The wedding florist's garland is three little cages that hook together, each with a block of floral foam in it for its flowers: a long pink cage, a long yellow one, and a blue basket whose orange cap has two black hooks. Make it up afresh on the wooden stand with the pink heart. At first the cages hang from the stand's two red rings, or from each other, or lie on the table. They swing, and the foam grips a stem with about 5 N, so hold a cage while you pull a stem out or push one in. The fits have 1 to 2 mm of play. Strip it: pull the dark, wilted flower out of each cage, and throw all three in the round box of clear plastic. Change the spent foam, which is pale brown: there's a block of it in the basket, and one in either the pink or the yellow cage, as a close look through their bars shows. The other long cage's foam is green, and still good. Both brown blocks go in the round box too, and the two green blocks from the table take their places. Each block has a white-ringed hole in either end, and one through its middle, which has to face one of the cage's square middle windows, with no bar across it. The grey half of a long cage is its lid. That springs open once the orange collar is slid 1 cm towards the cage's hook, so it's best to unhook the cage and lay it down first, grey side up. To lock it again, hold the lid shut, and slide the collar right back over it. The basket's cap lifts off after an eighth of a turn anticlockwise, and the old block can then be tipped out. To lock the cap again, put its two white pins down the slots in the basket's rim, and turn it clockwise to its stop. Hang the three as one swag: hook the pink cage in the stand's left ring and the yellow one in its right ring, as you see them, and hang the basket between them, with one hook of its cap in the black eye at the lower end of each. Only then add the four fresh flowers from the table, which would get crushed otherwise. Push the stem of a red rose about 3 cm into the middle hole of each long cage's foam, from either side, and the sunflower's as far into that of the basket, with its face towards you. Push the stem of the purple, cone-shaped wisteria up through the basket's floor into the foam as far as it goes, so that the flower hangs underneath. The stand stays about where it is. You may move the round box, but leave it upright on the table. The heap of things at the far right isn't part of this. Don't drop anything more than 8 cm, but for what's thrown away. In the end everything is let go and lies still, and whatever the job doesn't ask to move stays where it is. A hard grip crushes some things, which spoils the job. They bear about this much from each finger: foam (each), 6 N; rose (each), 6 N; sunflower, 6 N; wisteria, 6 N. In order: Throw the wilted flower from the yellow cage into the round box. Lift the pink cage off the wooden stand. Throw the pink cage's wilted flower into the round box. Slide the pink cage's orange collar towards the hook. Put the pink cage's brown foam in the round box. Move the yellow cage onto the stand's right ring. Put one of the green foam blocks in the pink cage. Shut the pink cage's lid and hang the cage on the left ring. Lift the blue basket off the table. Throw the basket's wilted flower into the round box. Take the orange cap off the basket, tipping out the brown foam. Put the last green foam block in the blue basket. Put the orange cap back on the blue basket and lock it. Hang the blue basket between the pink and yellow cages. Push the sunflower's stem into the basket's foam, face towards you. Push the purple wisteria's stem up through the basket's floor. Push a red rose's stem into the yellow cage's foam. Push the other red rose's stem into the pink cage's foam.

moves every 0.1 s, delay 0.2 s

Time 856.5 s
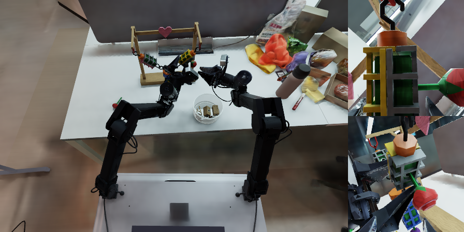C561 R531662398406485532526534590042 L512656409529467590569572504054

R497500497503503498500 L479503478496499497500
R493499494507506496500 L468504484491498495500
R491497493510508494500 L463506487488497494500
R491496494511510494500 L462511490486497494500
R492498496510510494500 L463515491485498494500
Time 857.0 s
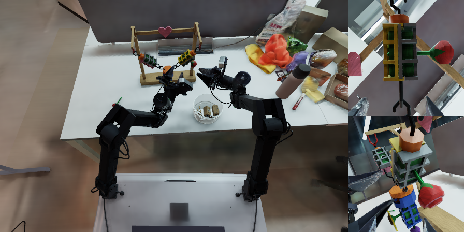C561 R529663396407487535530530591042 L504660397529473592571571499054

R492499497510510494500 L465516491485498494500
R491499497510510493505 L466517491485498495500
R490498497510510493505 L466519491485498495500
R491498497510509494500 L468520492486499495500
R491499497510509494500 L468521493486499494500
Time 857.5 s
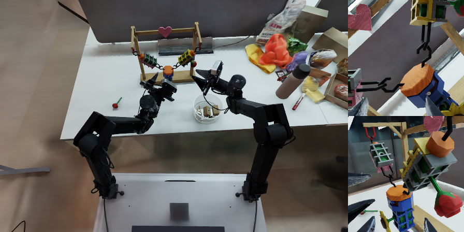C561 R524662393412489545544513589046 L487665392523491597577563488054

R490499498510510493500 L468522493485499494500
R490497498510509493500 L470521493486499495500
R490497499510509494500 L470523493486499495500
R489498500510510494500 L468525494485498495500
R489498500510510494500 L470524494485499495500
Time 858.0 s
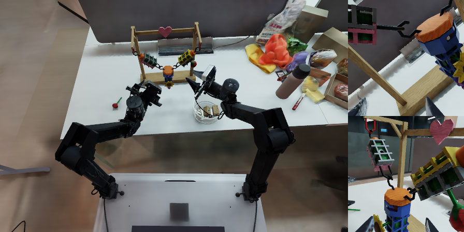C561 R519662391417490555555495583047 L471673388519509598582553479054

R489496500511509494505 L469524494485499495500
R489495501511509493505 L469525493485499494500
R489495501511509494500 L470525493485499495500
R488496501510510494500 L471526493485499495500
R488495502511510494500 L470526493485499495500
